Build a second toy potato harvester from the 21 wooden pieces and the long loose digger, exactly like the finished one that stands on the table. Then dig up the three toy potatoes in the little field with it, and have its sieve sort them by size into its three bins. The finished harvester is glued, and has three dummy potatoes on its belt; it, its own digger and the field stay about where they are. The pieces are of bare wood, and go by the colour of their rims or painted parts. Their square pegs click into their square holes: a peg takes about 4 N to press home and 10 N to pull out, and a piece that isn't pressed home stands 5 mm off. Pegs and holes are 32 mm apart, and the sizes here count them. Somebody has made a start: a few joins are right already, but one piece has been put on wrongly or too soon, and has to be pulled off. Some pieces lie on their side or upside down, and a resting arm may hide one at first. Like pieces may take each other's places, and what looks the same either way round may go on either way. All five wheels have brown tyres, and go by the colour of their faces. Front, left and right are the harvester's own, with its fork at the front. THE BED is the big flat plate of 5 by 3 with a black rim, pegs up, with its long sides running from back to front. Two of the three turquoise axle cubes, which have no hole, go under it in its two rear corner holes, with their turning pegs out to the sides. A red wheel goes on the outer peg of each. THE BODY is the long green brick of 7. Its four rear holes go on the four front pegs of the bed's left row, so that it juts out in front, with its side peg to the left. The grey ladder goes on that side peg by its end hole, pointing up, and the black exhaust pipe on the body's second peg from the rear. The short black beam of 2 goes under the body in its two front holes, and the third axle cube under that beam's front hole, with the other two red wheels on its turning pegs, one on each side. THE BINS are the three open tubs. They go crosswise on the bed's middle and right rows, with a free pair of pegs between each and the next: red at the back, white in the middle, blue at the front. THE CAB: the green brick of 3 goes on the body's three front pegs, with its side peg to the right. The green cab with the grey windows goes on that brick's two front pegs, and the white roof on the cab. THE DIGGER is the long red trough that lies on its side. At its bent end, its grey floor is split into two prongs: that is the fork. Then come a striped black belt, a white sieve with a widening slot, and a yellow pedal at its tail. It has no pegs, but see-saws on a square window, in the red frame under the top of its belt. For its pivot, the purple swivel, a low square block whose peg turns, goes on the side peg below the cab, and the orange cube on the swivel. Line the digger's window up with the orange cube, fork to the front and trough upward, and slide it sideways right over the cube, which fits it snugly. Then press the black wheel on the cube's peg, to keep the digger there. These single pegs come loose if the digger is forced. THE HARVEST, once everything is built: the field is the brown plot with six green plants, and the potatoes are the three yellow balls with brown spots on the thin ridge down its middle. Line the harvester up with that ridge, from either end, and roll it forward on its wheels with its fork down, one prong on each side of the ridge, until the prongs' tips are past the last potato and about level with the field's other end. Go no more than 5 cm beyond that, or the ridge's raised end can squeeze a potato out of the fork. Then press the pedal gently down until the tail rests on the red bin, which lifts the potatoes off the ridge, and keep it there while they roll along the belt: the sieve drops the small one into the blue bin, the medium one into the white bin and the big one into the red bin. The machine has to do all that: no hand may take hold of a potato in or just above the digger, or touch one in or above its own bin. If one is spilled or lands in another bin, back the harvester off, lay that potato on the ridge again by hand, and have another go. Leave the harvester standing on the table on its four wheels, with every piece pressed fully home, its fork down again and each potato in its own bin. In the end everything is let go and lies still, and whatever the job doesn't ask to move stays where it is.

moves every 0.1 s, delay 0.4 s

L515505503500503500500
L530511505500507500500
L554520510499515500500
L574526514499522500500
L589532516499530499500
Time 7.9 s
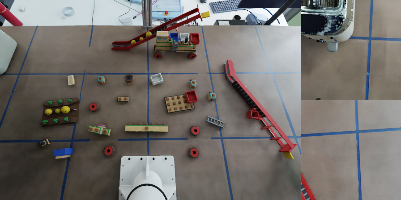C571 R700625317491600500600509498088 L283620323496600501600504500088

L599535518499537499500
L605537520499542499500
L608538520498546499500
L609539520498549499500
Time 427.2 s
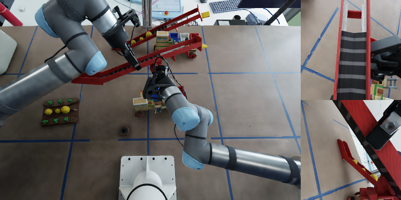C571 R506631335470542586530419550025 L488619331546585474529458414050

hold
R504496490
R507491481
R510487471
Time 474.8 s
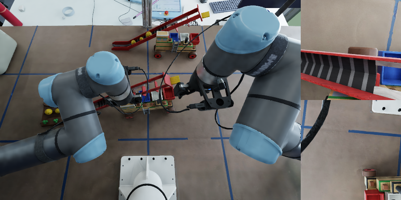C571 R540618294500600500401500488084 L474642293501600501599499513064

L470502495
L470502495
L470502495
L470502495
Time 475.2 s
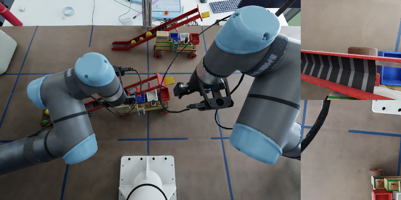C571 R540618294500600500401500488084 L467642292501600501599499513064

L470502495
L471502496
L471502496
L470502496
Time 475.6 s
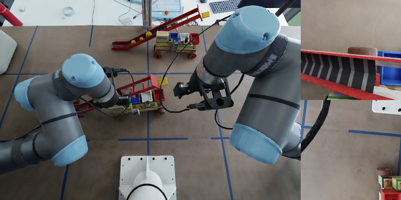C571 R540618294500600500401500488084 L461642291501600501599499513064

L470502496
L470502496
L470502496
L470502496
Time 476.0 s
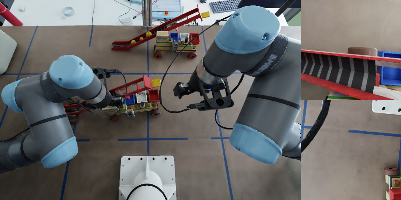C571 R540618294500600500401500488084 L454642290501600501599499513064

L470502496
L470502496
L470502496
L470502496
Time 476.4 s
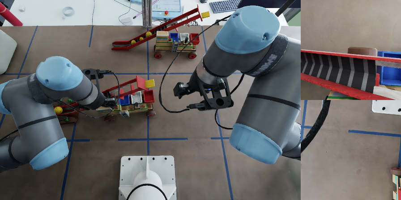C571 R540618294500600500401500488084 L448642290501600501599499513064

L470502496
L470502496
L470502496
L471502496
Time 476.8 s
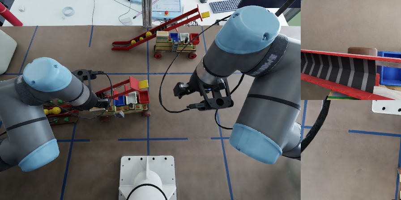C571 R540618294500600500401500488084 L441642289501600501599499513064

L477502497
L484502497
L490502498
L494502498
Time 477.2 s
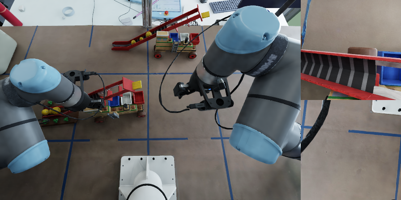C571 R540618294500600500401500488084 L435642288501600501599499513064

L496502499
L497502499
L497502499
L497502499
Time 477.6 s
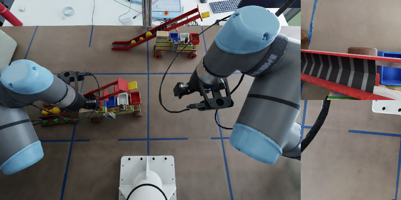C571 R540618294500600500401500488084 L431642288501600501599499513064

L497502499500500500520
L497502499500500500520
L497502499500500500520
L498502499500500501520
L498502499500500501518
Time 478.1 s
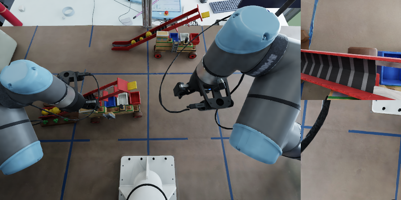C571 R540618294500600500401500488084 L431642288501600501599499513064

L498502499
L499502499
hold
hold
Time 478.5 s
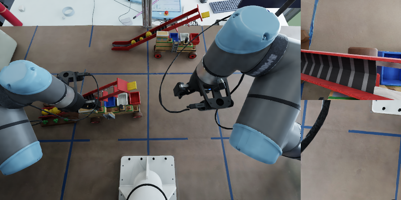C571 R540618294500600500401500488084 L431642288501600501599499513084

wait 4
R486495503499507502460 L499489500
R472491505499515504460 L499479500
R454486509498528507460 L499465500
R441481512497538510490 L500453501
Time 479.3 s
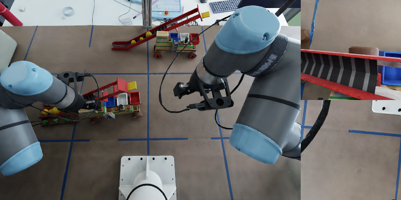C571 R540618294500600500401500488084 L431643287501600501599499513084

R435480513495546512460 L500445501
R433479513493551513460 L500440501
R435480513490554513460 L500446501
R436481513489555513460 L500453500
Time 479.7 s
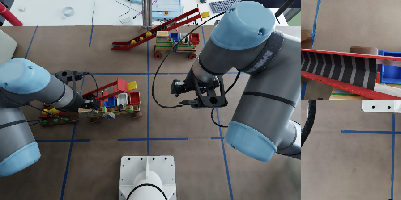C571 R534616295497600499400497499070 L430639287500600501599500513084

R437482513487556513460 L500463500
R437482513485556513470 L501470500
R437483513483555513484 L501479500
R436484513482553513494 L501486501
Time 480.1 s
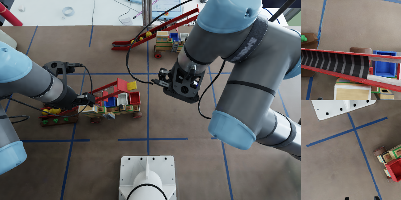C571 R517611298485599497411487544031 L430625287500600501599500513084

R438486513482548511500 L500492501
R439488512483544510500 L500495501
R446493511485536508500 L500496500
R453497510488529506500 L500497500
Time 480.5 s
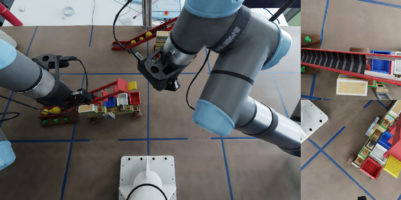C571 R502607301472596495442487581001 L431619287500600501599500513084

R464502507491521505500 L500497500
R472506505493515504500
R481506502495509503500
R488504501497505502500
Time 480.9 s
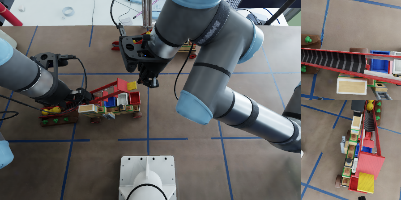C571 R488605304463593494475496597001 L430618287500600501599500513084

R493502500498503501500
R496501499
R497500499
R498500499
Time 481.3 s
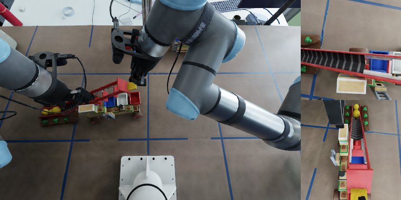C571 R482606306459591493486501599001 L431618287501600501599499513084

hold
hold
hold
hold
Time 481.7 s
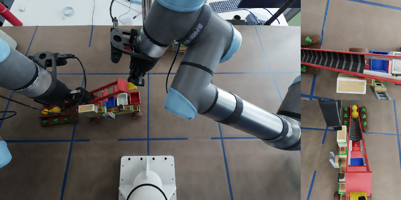C571 R482607306459591493488502599001 L431618287501600501599499513084

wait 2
R500506499
R500511499
R500516498
R501521498
R503522499
R506522500
R509522501
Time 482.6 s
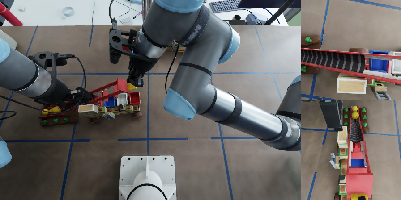C571 R481608305459591493488502599001 L430618287501600501599499513084

R511522501
R512522501
R512521501
R512522502
